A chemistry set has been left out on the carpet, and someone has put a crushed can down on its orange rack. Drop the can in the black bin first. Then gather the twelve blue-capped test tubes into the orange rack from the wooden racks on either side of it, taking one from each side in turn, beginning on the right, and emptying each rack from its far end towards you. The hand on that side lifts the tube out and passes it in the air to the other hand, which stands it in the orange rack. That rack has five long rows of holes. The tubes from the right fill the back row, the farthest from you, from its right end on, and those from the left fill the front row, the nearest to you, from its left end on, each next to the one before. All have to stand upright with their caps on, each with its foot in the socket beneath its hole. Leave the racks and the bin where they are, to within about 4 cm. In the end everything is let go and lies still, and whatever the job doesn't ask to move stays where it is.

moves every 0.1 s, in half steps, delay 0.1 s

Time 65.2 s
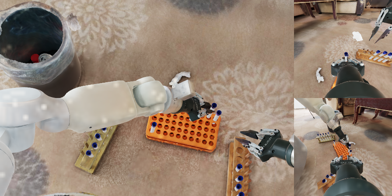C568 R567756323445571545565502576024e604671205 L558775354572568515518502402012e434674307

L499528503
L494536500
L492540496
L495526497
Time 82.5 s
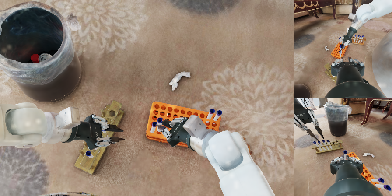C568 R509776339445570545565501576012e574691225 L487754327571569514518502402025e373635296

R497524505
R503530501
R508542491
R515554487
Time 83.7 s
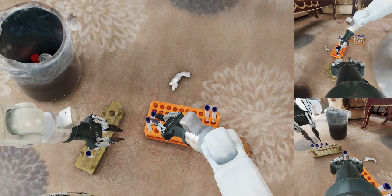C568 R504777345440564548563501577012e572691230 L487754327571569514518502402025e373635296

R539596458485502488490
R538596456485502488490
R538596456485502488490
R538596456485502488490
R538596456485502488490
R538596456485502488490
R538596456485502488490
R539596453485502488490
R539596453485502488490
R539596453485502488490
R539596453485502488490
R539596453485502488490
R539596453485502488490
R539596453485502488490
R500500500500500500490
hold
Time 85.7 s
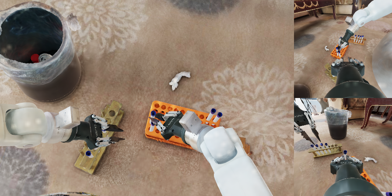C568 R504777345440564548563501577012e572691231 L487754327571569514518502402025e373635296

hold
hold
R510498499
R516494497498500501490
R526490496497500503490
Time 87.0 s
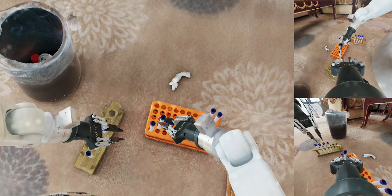C568 R510775341437563545563508577012e577689228 L487754327571569514518502402025e373635296

R499500490
R497502491499500503490
R498500494
hold
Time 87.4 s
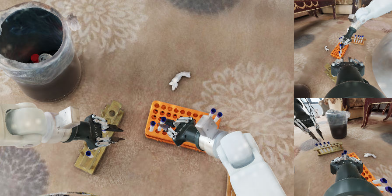C568 R511775339437563545563509577012e578689227 L487754327571569514518502402025e373635296

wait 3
R498508501
R496518501
R496526501
R496526501
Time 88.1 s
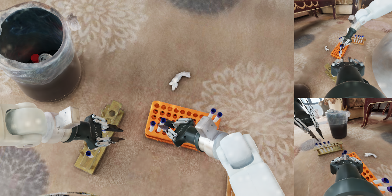C568 R510777339436563545563509577012e577689227 L487754327571569514518502402025e373635296

R494526502497500492490
R494528502496500489490
R491526503498498488490
R494528502498498488490
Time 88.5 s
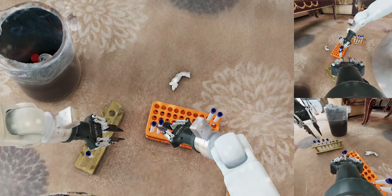C568 R510782339439566544563508577012e575690229 L487754327571569514518502402025e373635296

R496518501497500492490
R496514501
R499516503499500496490
R498518501e503496514
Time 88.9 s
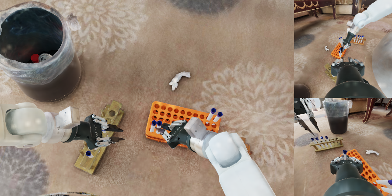C568 R509786339442570543563505577012e574690231 L487754327571569514518502402025e373635296

R499512503e506494513
R502514499
R504516501
R501514502
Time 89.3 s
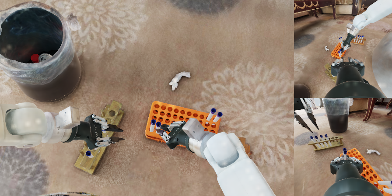C568 R509789339443570542563505577012e574689233 L487754327571569514518502402025e373635296

R501506502
hold
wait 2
R501500502499500498514
R501500502499500498514
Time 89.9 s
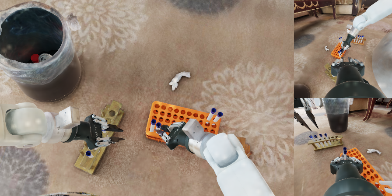C568 R509790339443570542563505577012e573690233 L487754327571569514518502402025e373635296

R501498502500500500512
hold
R510486492
R520474485
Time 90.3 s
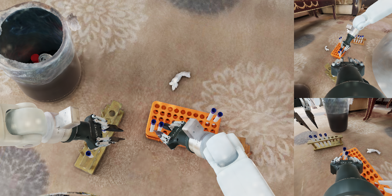C568 R509789339443571542563505577024e574689233 L487754327571569514518502402025e373635296

R542450467498494494500
R554428454496488489500
R566416453497480484500
R566418451496476482500
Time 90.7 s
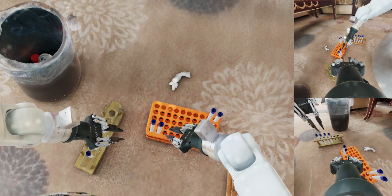C568 R519779332445575537559504581024e585685227 L487754327571569514518502402025e373635296

R567440461497480484500
R561462467496484487500
R560478465496484487500
R542484480497490491500
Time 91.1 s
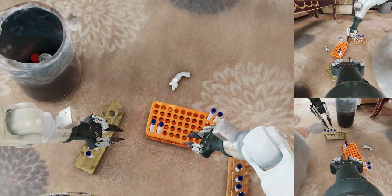C568 R531770324448581528549501587024e597677224 L487754327571569514518502402025e373635296

R544490479497490492500
R554496472497488491500
R574498469496488487500
R548496480497490491500
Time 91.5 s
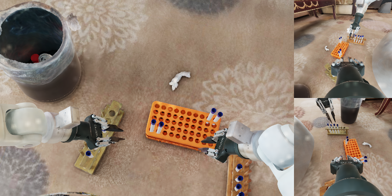C568 R544767318453586521540500591024e604671223 L487754327571569514518502402025e373635296

R546498480497490492500
R556500473497488491500
R574502469496488487500
R548500480497492491500
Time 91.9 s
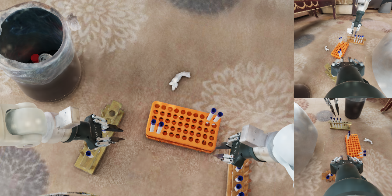C568 R555767313457589515533500594024e609666222 L487754327571569514518502402025e373635296

R542506482496492493500
R543510477496490493500
R552510480497492491500
R540508482497494492500
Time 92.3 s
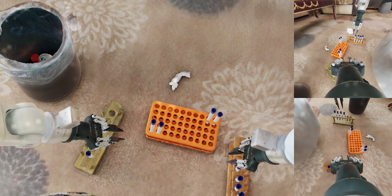C568 R564768309462592510526500596024e611662222 L487754327571569514518502402025e373635296

R531506485498494494500
R526506489497496497500
R521506493497498497500
R519506494
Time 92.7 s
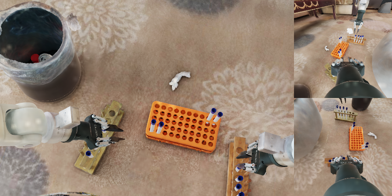C568 R569768307464593508523501597024e613661221 L487754327571569514518502402025e373635296

R516506491499498496500
R520506491
R516504491499496498500
R516504492
